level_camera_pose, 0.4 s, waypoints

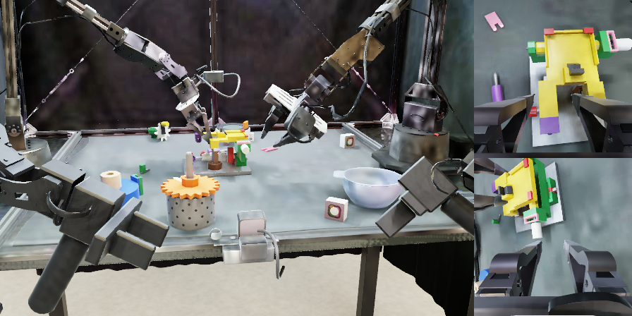R 80 263 995, -57 76 31, 80 60 0, 27. L -71 294 1111, 54 84 0, 8 -5 -100, 46. Camera 369, 0 30 95, 100 0 0
R520566499443576531580560500027 L482573528554584500508495400046

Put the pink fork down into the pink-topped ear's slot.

R530557509468588534579545458028 L483573528554584500508495400046
